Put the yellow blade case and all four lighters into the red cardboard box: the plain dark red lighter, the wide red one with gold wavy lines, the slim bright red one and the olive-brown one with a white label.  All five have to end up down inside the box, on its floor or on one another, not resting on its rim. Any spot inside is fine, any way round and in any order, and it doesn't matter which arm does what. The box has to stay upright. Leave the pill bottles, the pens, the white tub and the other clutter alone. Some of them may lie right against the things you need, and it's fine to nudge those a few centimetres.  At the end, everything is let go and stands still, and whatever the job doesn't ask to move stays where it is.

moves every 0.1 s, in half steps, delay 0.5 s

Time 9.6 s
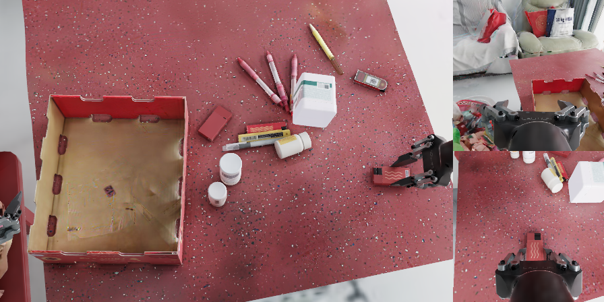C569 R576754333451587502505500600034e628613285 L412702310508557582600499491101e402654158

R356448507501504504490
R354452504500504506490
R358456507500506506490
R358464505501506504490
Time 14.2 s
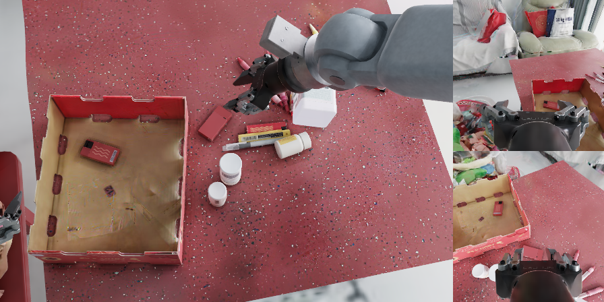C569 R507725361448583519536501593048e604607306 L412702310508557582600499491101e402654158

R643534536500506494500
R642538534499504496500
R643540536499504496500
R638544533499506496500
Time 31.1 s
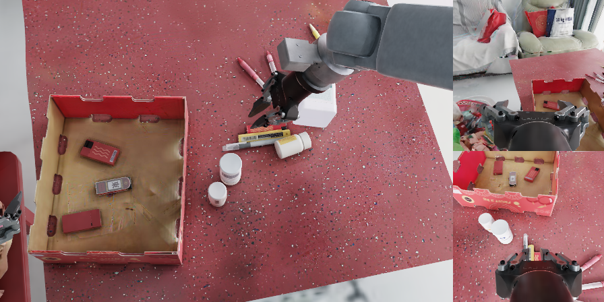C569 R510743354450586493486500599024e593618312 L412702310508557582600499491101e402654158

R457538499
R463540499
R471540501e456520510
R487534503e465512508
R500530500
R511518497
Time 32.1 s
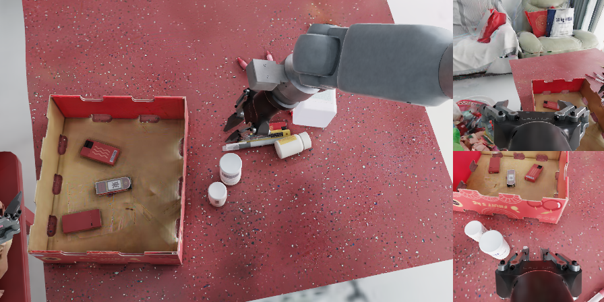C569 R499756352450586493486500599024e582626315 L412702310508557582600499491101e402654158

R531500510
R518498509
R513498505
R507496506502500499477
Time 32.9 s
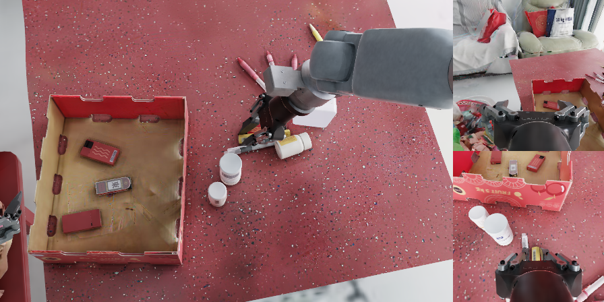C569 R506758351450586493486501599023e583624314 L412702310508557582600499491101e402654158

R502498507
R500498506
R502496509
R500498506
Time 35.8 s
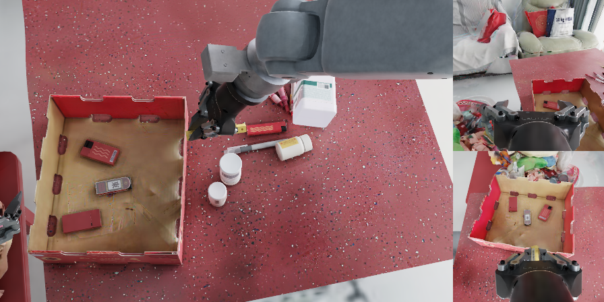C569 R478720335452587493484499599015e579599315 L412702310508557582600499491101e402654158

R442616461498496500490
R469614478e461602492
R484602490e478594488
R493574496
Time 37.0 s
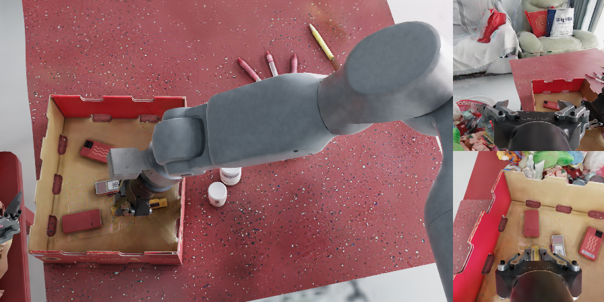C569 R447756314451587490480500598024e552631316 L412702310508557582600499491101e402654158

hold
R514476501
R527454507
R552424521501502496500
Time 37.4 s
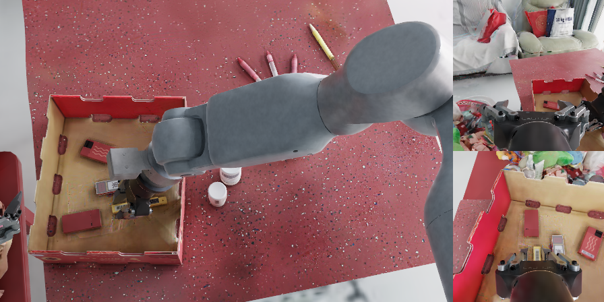C569 R447756314451587490480500598029e554630316 L412702310508557582600499491101e402654158

R568408523502502492500
R588404537503502488500
R600410544503502486500
R613432560504504484500
R620452565504504483500
R623478575502504482500
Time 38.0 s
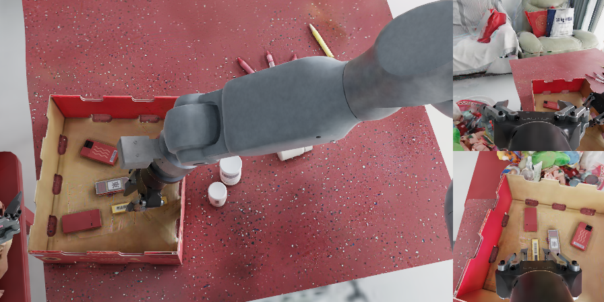C569 R458743318454588491481500598029e562620318 L412702310508557582600499491101e402654158

R622492580502506482500
R621514591504506483500
R619528592504506483500e507486496
R610544588504506484500e496504501
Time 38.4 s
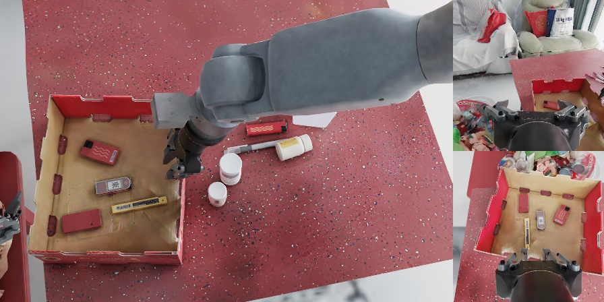C569 R479729329464593494483500599029e575604317 L412702310508557582600499491101e402654158

R598550585503504486500
R570550559501504490500
R550548539501504494500
R522526518
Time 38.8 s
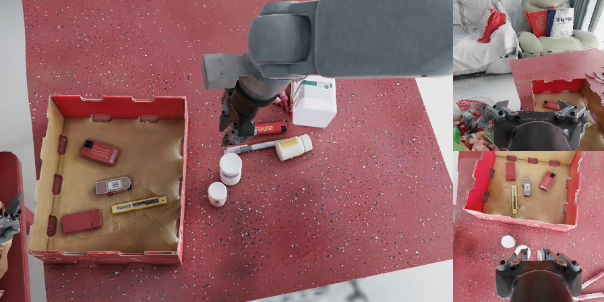C569 R503731344476597496486501599029e580599315 L412702310508557582600499491101e402654158

R511510507
hold
hold
hold
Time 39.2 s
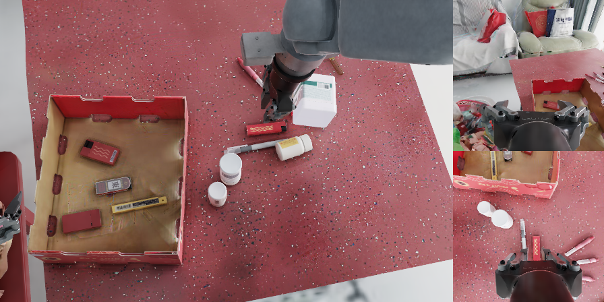C569 R518740357482598498488500599029e580602315 L412702310508557582600499491101e402654158

hold
hold
hold
hold
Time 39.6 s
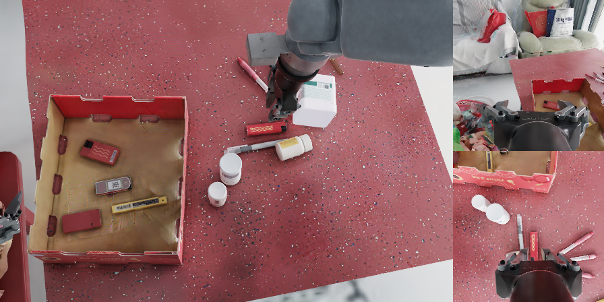C569 R519741358482598498489500599029e579604316 L412702310508557582600499491101e402654158

R495518497500500500506
R486534497500500500506
R479550493498500500505
R478554498
R484554500
R487550501
R492538500
R494528500
R497510503500500500466
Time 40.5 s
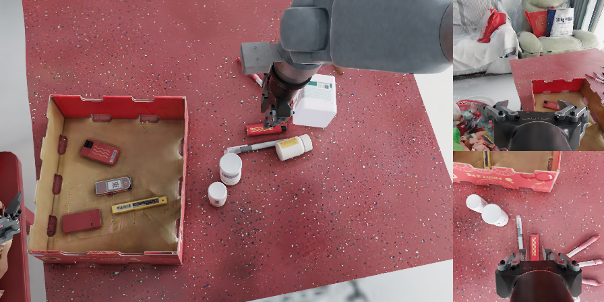C569 R516750357483598498488500599034e575610317 L412702310508557582600499491101e402654158

R498500501500500500465
R498496501502500500476
R498498501502500500482
R498498500500500500482
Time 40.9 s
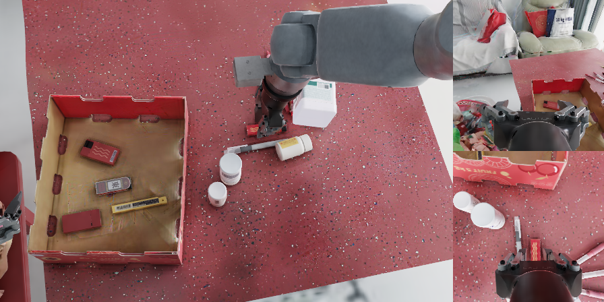C569 R515758356483599498489500599034e572616318 L412702310508557582600499491101e402654158

R500498500500500500482
hold
R496476501
R494456499
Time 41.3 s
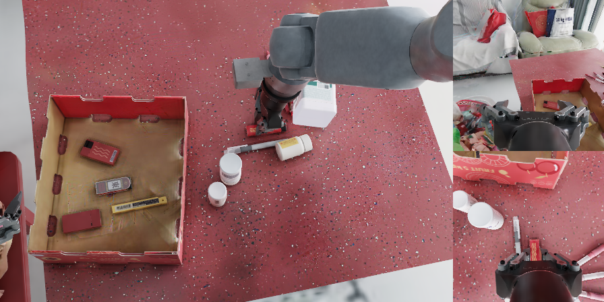C569 R514758357483599498488500599019e571617318 L412702310508557582600499491101e402654158

R478424497500502502490
R466406489499504504490
R436392484500504508490
R419390477499506510490
R399402468499506512490
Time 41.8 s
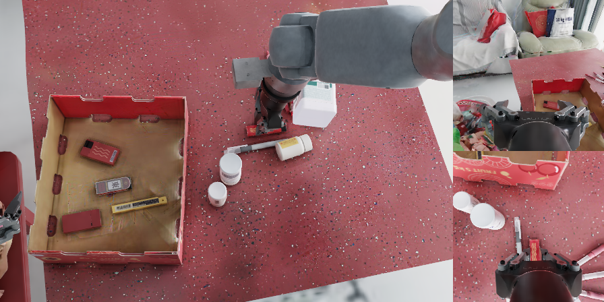C569 R514754357483599498488500599019e572613317 L412702310508557582600499491101e402654158

R389414466501506513490
R378442461499506510490
R370460459499508510490e441490506
R373506457499508512490e430518509
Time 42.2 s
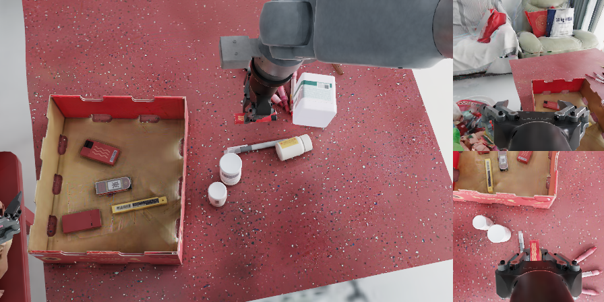C569 R503735354479598498493501600019e574603317 L412702310508557582600499491101e402654158

R384542462501506511490
R413588470500508508490
R436612477498508508490
R468612488499506506490
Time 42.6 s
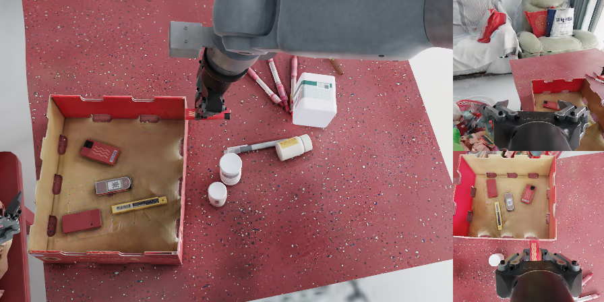C569 R483723348472596499499500600019e570599317 L412702310508557582600499491101e402654158

R485598494
R498572501
R501554502
R501524504500502500516
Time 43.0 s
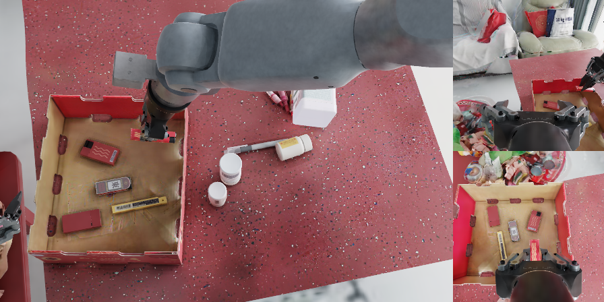C569 R460737341464593502504500600019e556610318 L412702310508557582600499491101e402654158

R501508502500502500516
R500498502500500500514
R500498500500500500505
hold
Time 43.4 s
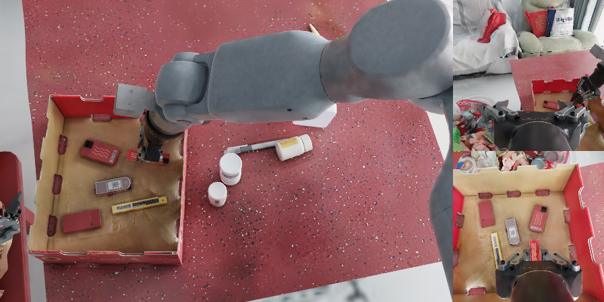C569 R457752340463593502506500600019e551622317 L412702310508557582600499491101e402654158

hold
hold
R504474499
R511448499
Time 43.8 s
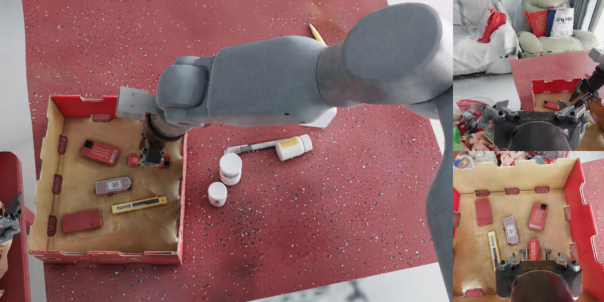C569 R458753340463593502506500600034e551623317 L412702310508557582600499491101e402654158

R518406502500500500523
R525382500500500500523
R523372500501500502538
R524378494501498502527
R520410493500498500539
R514436495500498500527e509434490
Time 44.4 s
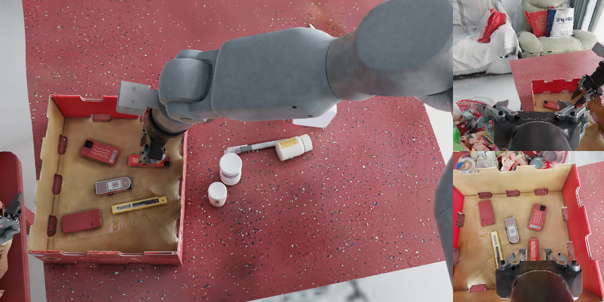C569 R460744340463593502506501600040e556616318 L412702310508557582600499491101e402654158

R506470493500500500517e496458493
R506490501500500498505
R503502497
hold
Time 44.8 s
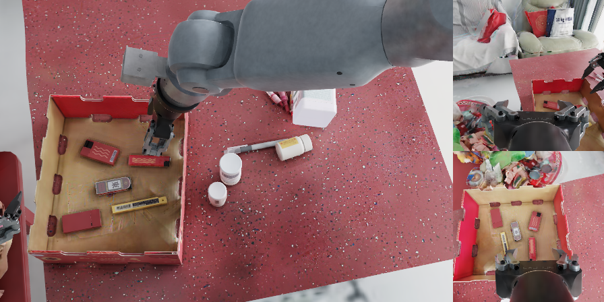C569 R465721341463593503507500600084e564602318 L412702310508557582600499491101e402654158

hold
hold
hold
hold
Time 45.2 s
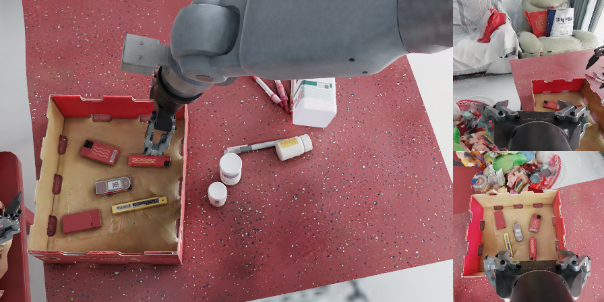C569 R466717340462593502506500600100e565595317 L412702310508557582600499491101e402654158

hold
hold
hold
hold
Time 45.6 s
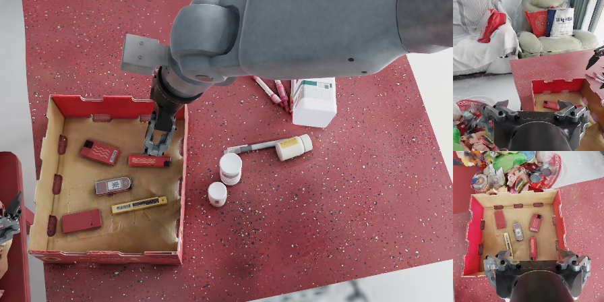C569 R466717340463593502506500600100e565595317 L412702310508557582600499491101e402654158

hold
hold
hold
hold
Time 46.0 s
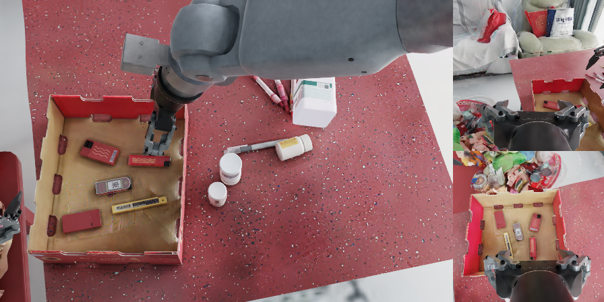C569 R466717340463593502506500600100e565595317 L412702310508557582600499491101e402654158

done
